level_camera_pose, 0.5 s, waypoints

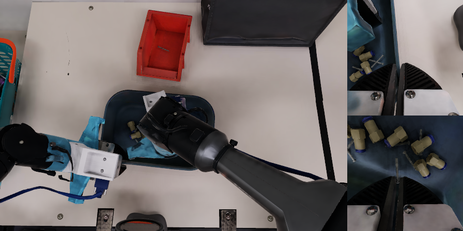R -10 652 106, 1 100 0, 96 -1 29, 3. L -118 625 74, 53 85 -1, -23 13 -96, 4. Camera 691, 0 96 28, 100 0 0
R497663276501600500596499529003 L471656269553585499477513404004

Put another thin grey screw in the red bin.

R497643309486597522558490581000 L471656268553585499478513403000
